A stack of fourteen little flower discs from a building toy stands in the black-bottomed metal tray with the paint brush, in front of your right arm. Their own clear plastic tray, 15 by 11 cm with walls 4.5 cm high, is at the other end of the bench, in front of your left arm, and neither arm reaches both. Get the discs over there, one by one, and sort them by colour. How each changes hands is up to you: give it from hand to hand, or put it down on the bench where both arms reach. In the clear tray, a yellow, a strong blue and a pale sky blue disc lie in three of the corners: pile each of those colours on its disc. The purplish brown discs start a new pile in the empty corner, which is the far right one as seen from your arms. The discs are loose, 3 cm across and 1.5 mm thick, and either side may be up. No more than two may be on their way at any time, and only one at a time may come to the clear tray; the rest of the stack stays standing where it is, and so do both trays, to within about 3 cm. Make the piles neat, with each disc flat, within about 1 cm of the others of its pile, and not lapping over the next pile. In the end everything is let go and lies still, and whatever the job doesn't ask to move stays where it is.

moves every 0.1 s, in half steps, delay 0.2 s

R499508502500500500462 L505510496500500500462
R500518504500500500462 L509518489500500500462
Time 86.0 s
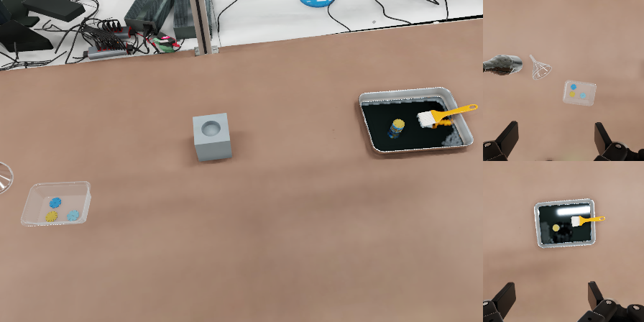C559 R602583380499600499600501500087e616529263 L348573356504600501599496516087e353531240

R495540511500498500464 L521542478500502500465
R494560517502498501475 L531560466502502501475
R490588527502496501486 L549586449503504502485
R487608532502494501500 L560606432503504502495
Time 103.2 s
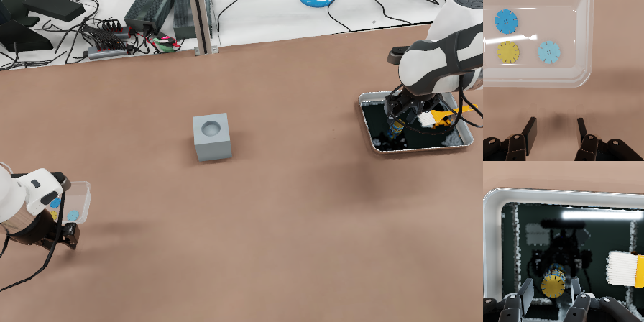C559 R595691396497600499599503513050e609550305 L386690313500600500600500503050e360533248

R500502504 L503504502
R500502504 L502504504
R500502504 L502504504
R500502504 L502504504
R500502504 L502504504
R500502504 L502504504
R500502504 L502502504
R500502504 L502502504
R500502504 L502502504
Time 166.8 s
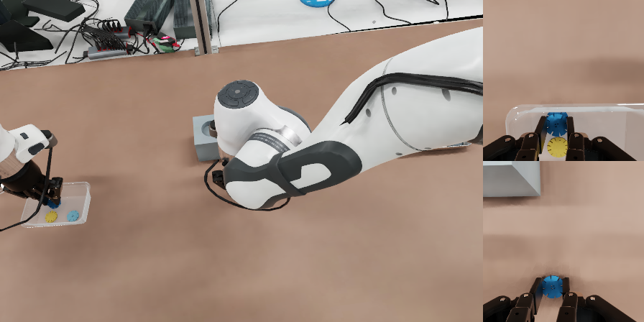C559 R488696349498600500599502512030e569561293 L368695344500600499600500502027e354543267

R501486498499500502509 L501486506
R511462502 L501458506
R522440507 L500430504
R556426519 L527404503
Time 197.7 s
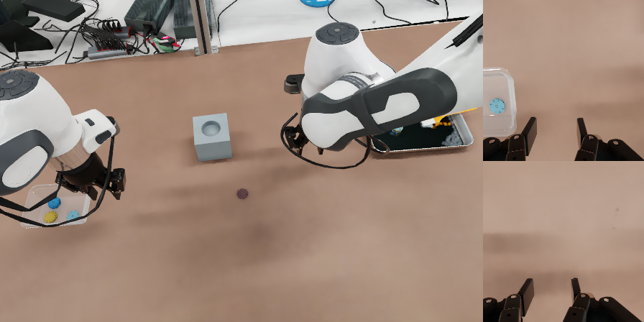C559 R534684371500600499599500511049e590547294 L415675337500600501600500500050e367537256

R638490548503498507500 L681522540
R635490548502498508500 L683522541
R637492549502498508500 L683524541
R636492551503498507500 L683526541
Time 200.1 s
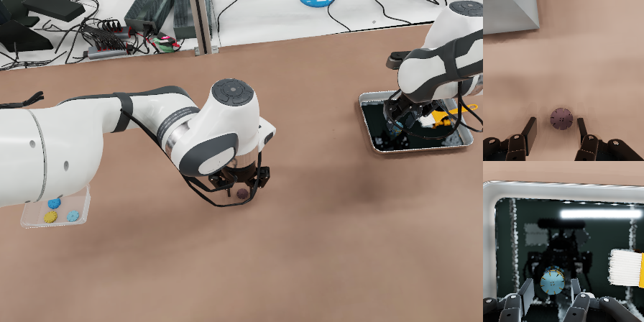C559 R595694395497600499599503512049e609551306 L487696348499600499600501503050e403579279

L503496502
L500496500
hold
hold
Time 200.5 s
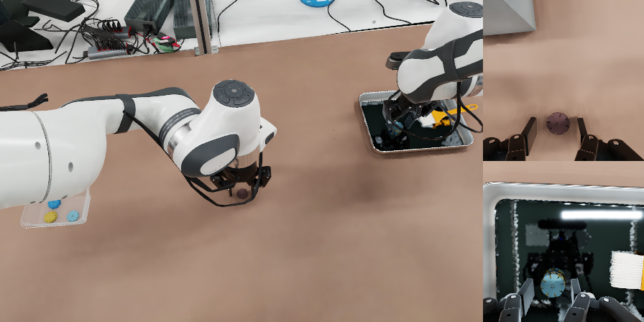C559 R595694396497600500599503512049e609552307 L488697348500600500600500503050e403580280

L497498498
L497498498
L497498498
L497498498
L497498498
L497498498
R500500500500500500490 L498502496
R500500500500500500490 L499506497
R500500500500500500492 L499508497500502500490
L499512497500502500490
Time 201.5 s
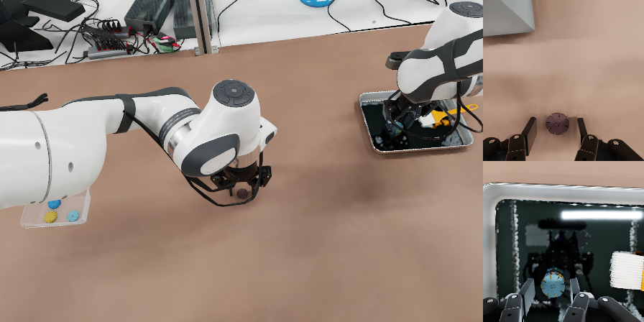C559 R595694396497600500599503512039e609552307 L488697348500600500600500503050e403580280

L501510498500500500492
L500508500
L502506501
L503506499
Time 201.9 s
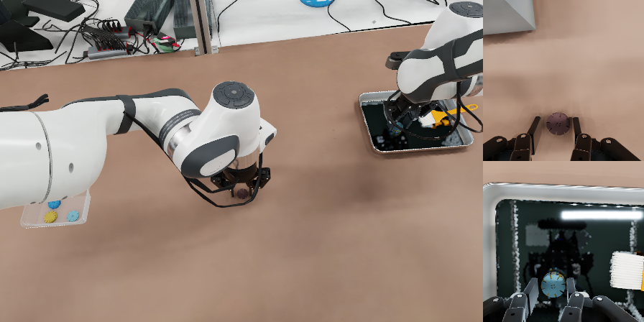C559 R595694396497600500599503512039e609552307 L487697348500600500600500503040e403581280

L503506499
L503506499
L503506499
L503506499
L503504499
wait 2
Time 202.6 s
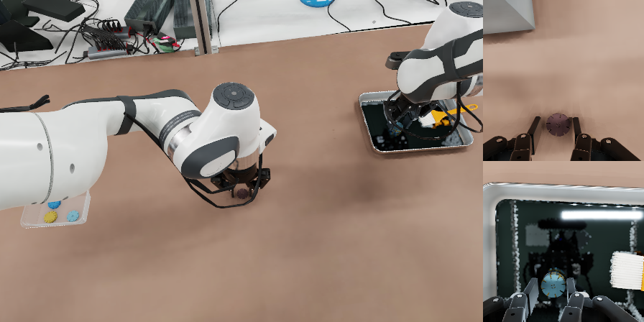C559 R595694396497600500599503512039e609552307 L488698348500600500600500503040e403581280

hold
hold
R500500500500500500489 L501500503500500500484
R500500500500500500489 L501500503500500500484
R500500500500500500490 L502500501500500500486
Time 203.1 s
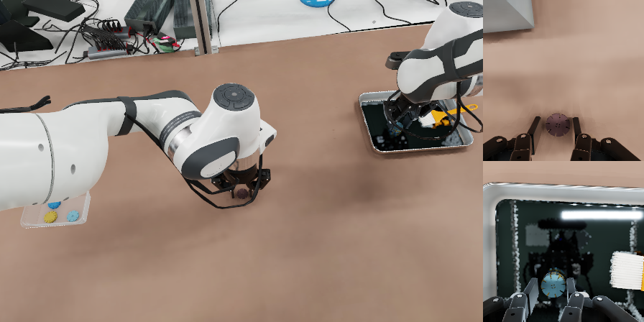C559 R595694396497600500599503512038e609552307 L488698348500600500600500503039e403581280

hold
hold
hold
R500490500 L500490500500500500482
R500478500 L500478500500500500482
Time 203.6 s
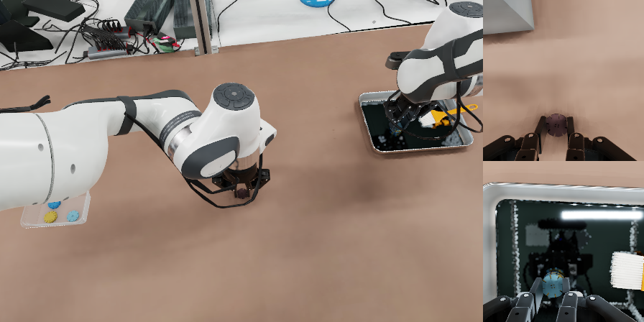C559 R595694396497600500599503512028e609552307 L488698348500600500600500503027e403581280

R492452497 L496450500500500500482
R485428490 L491422499
R445426467 L457396494
R410434445 L419380486
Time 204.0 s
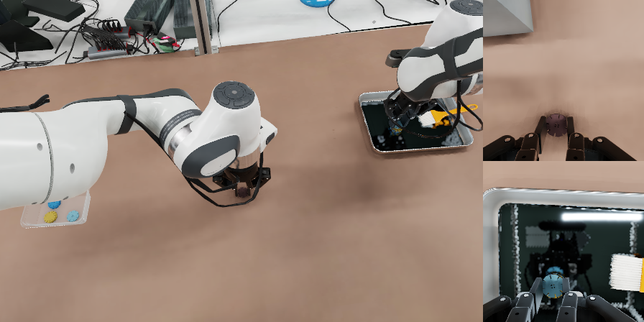C559 R594691397497600501599503513028e609550305 L489695349501600502600499503027e402578279

R374456422 L366398479493502503490
R356474406495502497500 L328422468491502504490
R352486398494502494500 L304452461492504502490
R357490401496502495500 L299472455493504500490
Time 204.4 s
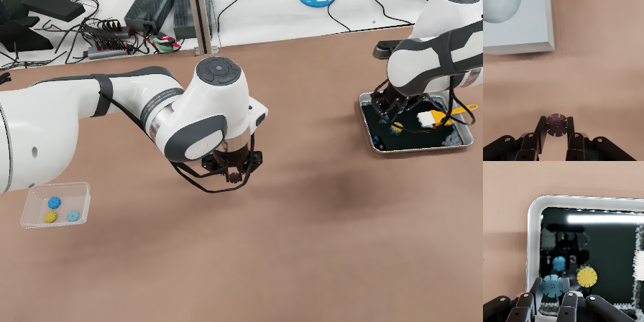C559 R580684393495600502599505513028e606547301 L481683352500600503600500504027e397570277

R364490408497502493500 L302484450494506498490
R370490414500502493500 L309486447495506497490
R371490420500502493500 L312484449495506497490
R368490421502502494500 L315482451498506496490
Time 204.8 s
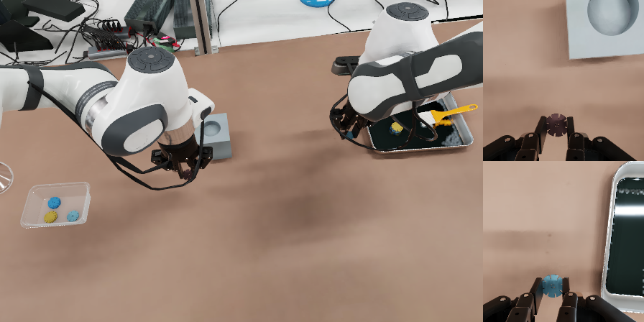C559 R554684381494600499599506513028e599546297 L453680353498600501600502505027e384556274

R366492424502504494500 L316480454498506496490
R364492430502504494500 L318482455
R361494435502502494500 L318482458
R360500437500502493500 L322482460
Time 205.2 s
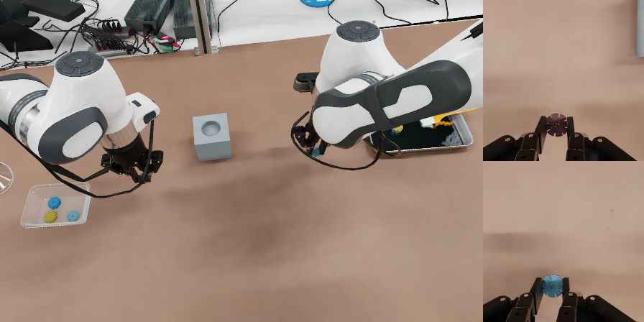C559 R528683367494600499599506513028e590546293 L422680350499600500600501504027e371546268

R359508438500502493500 L323484461
R358514440498504492500 L327488463
R372528447499504490500 L361516466
R388540457499502490500 L396544467
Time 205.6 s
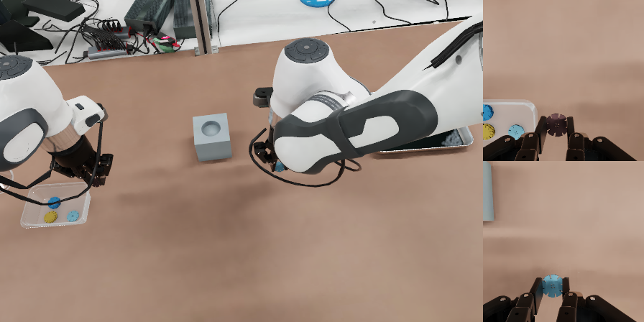C559 R508682357493600500599507514028e583548291 L398680349499600499600501504027e364541264

R420552473501502491500 L446562470
R446562484501502491500 L481572474
R473558497501504491500 L501564484499506497490
R488550507503504492500 L505554489501506498490
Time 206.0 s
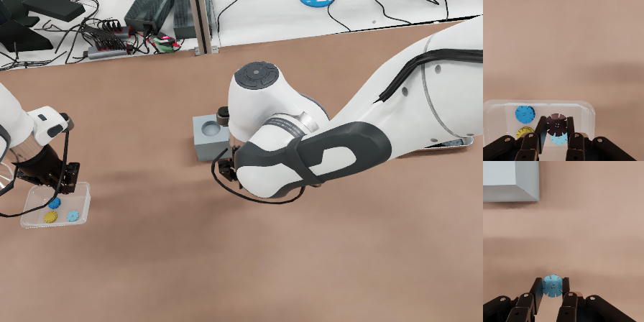C559 R489688348493600499599507514028e574555291 L381687346499600500600501505027e359541263

R496534510503502492500 L502538494
R500524512504502493500 L499524494
R501512510506502494500 L499510494
R502506508506502494500 L499502494
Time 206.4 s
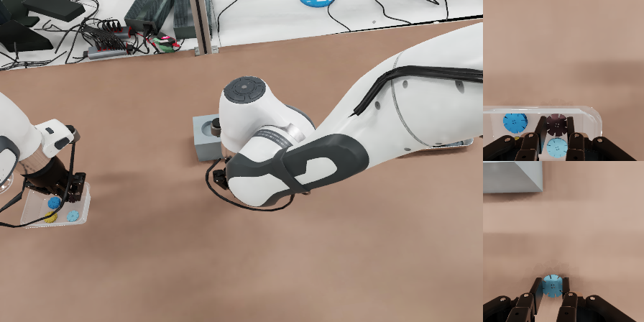C559 R488694347495600497599506513028e571559293 L382694345500600500600500504027e359543267

R502504508506502494500 L499500494
R503502507506500494500 L499500494
R503504507506500494500 L499500494
R504504505506500494500 L499500494
R502504504 L499500494
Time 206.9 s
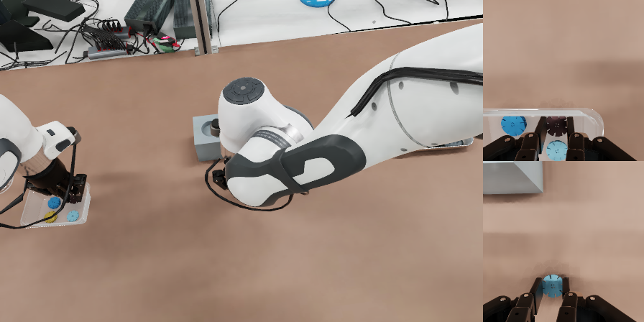C559 R487695348495600498599505513028e570560294 L382695345500600500600500503027e359544268

L499498494
L498498496
L498498496
L498496499
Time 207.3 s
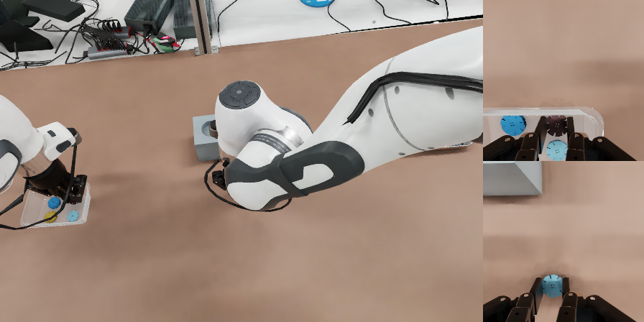C559 R487695348497600500599503513028e569560293 L382695345500600500600500503027e359544268

L498496499
L498496499
L498496499
L498496499
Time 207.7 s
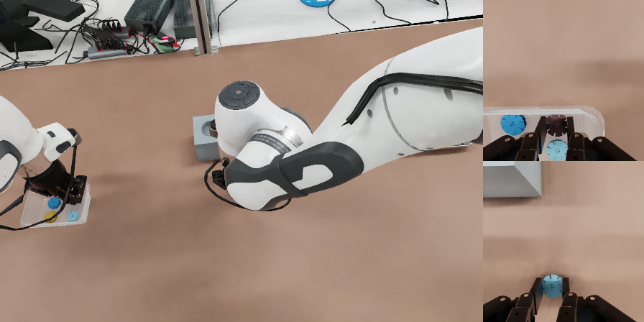C559 R488695349497600500599503513028e569561293 L382695345500600500600500503027e359544268

R501504498 L499502497
R501510498 L499510497
R501510498 L501514498
R501510498 L501514498
R500504500499500502522 L503512499498500499514
R499502502499500502522 L503510502498500499507
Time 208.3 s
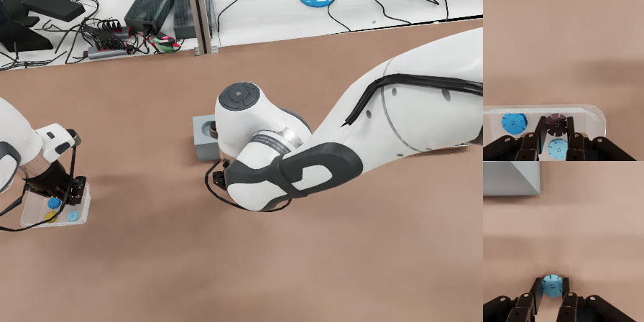C559 R488696348497600500599503513028e569561293 L381695344500600500600500502027e359544268

R499488502499500502519 L503498502498500499507
R499478502499500502510 L503488502
R513454506 L503458502
R528432508 L503430502
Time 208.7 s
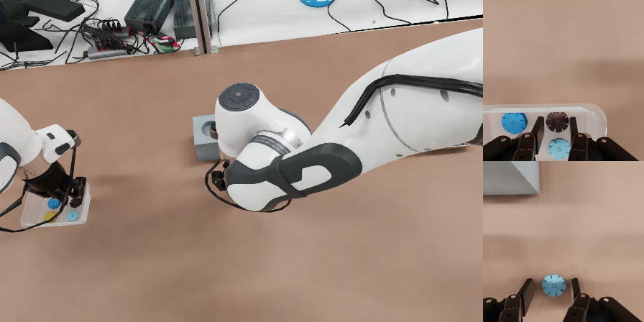C559 R488696349497600500599503513049e569561293 L381695344500600501600500502033e359543267

R570422524 L527404498
R607418533 L554388494
R648438540 L604414493
R671458540 L644446494494498498500
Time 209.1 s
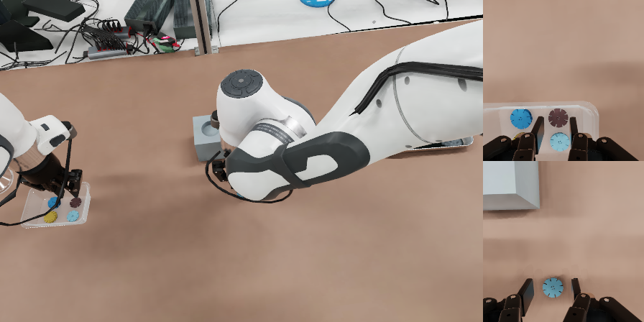C559 R490690353497600501599503511049e572558293 L382687346500600502600500501033e360540263

R679474539494498501500 L671480495494494498516
R676484536496498502500 L684500499493494500516
R669488537497498505500 L682510505493492500514
R663488538498496506500 L678516514492492502500
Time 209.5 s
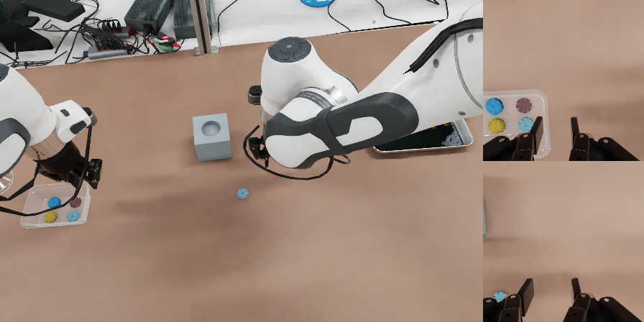C559 R517684365500600500599500511049e584550294 L405676344501600503600499499045e365538258

R659488540498496506500 L675518519492492502500
R657488543500496507500 L676520522492494502500
R655488544500498507500 L677520523493494503500
R653490546500498507500 L679520521493492503500
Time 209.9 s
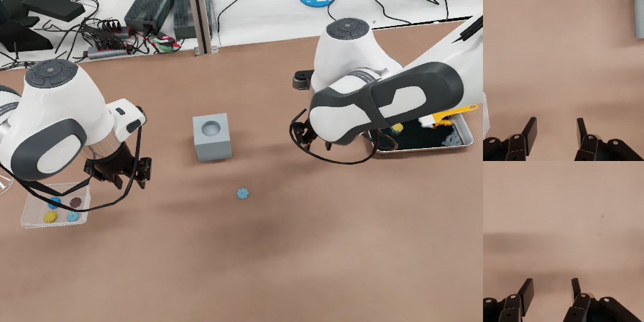C559 R542684375500600499599500511049e593547295 L431676344501600503600499499050e373543263

R652490547502498508500 L680520523493492503500
R650490548502496508500 L680520523493492503500
R649490550502496508500 L679530524493492503500
R649492550502496508500 L679542524493492503500
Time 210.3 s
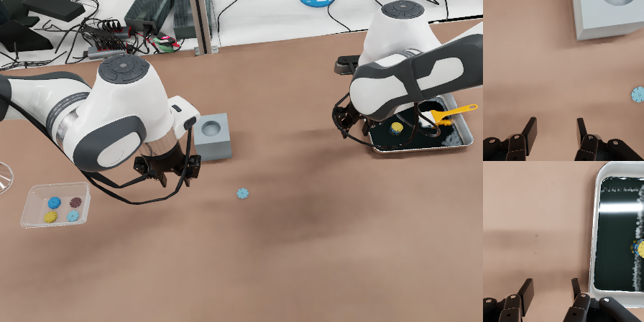C559 R564684384500600499599500511049e600546297 L454676345501600502600499499050e382550268

R629502547503498507500 L653568524494492501500
R611514545503498507500 L626592526494492501500
R569536532501496506500 L581604526495492504500
R534556524500496507500 L548604526495490504500
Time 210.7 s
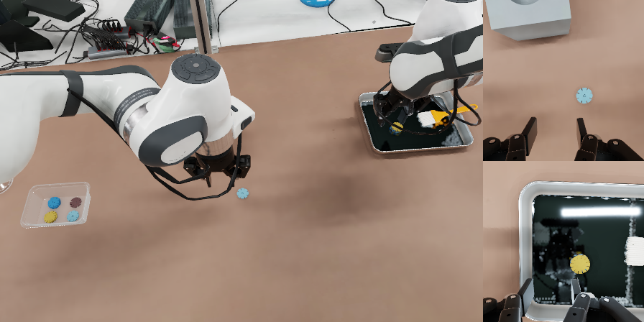C559 R591684393500600499599500511049e608546300 L481680345502600502600499498050e395564274

R506560516503496507500 L524586525495490504500
R492556512503498507500 L513566520496490502500
R489540510503498507500 L508544517498492503500
R489526510503498507500 L506532513499492502500
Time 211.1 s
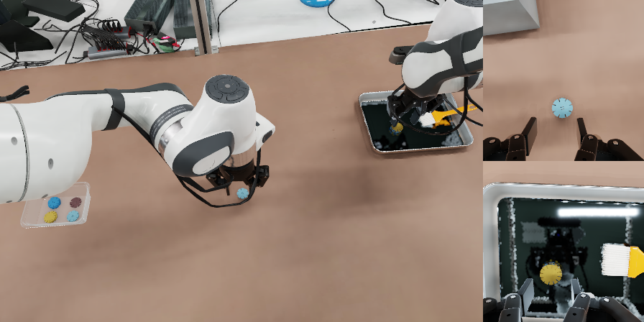C559 R596691394500600498599501511049e610549304 L487693346501600500600499499050e401574278

R489512510503498507500 L505522510499492502500
R489504510505498508500 L504518509499492502500
R490500508505498508500 L504516509499492502500
R491500506503498507500 L504516509499492502500
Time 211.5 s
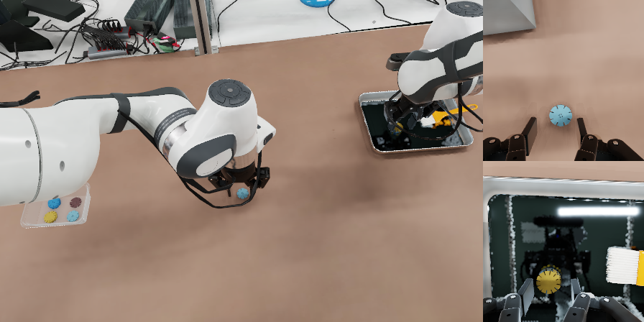C559 R596695395500600498599501511049e609552307 L487695347501600500600499499050e402577279

R491500506503498507500 L503516507499492502500
R490500505503498507500 L501516506499494502500
R492500505504498505500 L501512503
R496502502 L501506503
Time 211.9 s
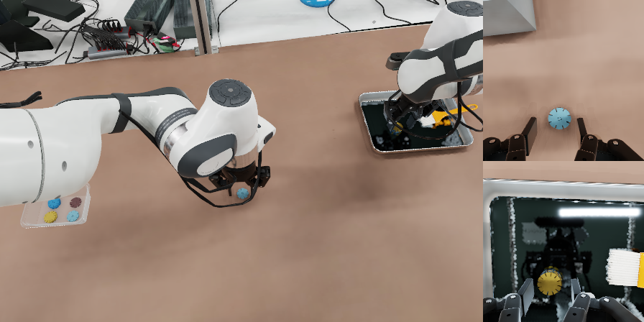C559 R596694395499600498599502512049e609552307 L487695348501600501600499501050e403578279

hold
R500502496 L498496499
R502500494 L498494499
R502500494 L498496496
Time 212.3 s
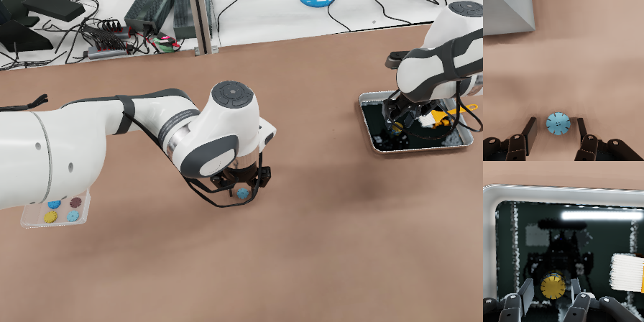C559 R595694396497600500599503512049e609552307 L488697348500600500600500503050e403580280

R500498496 L498498496
R500498496 L498498496
R499496497 L498498496
R501496498 L497498498
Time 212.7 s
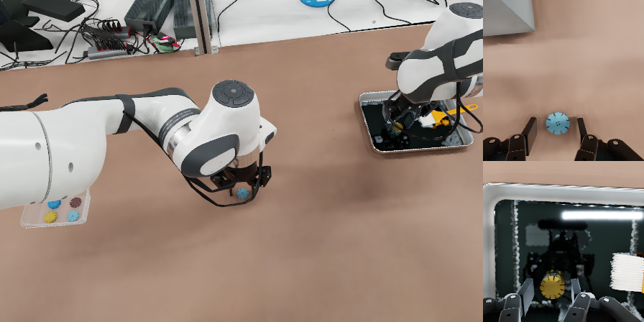C559 R595695396497600500599503512049e610552307 L488697348500600500600500503050e403580279

R501496498 L497498498
R500498500500500500490 L498502499
R500498500500500500490 L500506500
R500498500500500500491 L500508500499500502490
L500512500500500500490
L502510501500500500492
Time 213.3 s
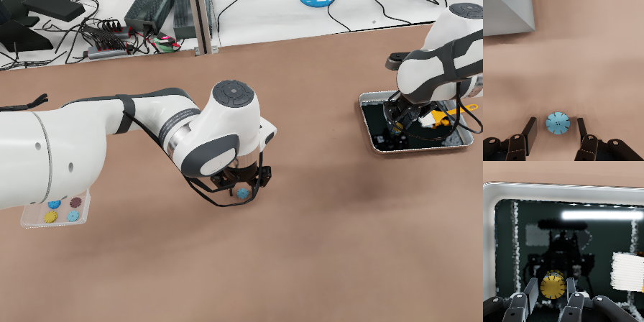C559 R595695396497600500599503512039e610552307 L488697348500600500600500503048e403580279

L503510502
L503508502
L503508502
L503508502
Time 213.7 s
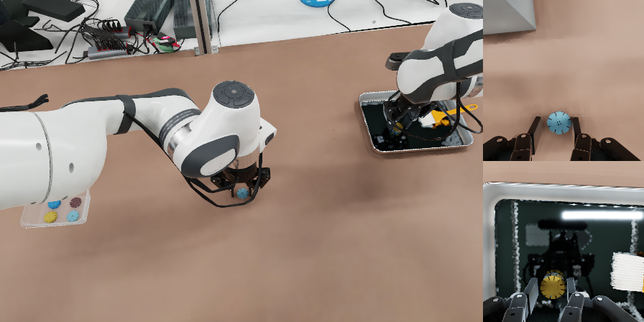C559 R595695396497600500599503512039e610552307 L487697348499600500600501503039e403580280

L503508502
L503506502
L504504505
L504502505
L504500505
L504500505
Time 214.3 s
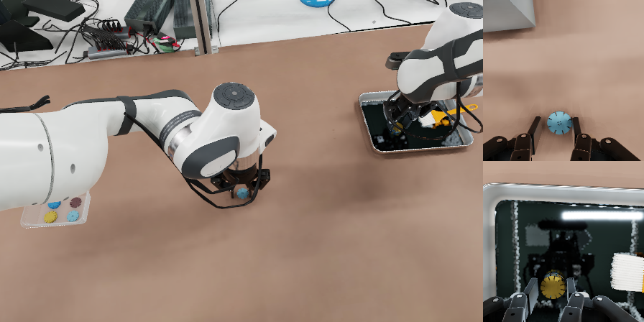C559 R595695396497600500599503512039e610552307 L487698348499600499600501503040e403581280

L505500503
L503502502
hold
hold
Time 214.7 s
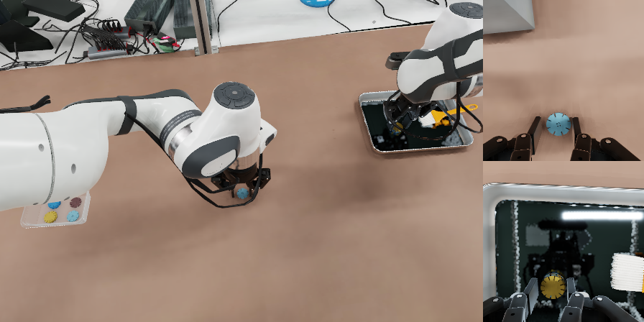C559 R595695396497600500599503512039e610552307 L488698348499600500600501503040e404581280

hold
hold
hold
hold
hold
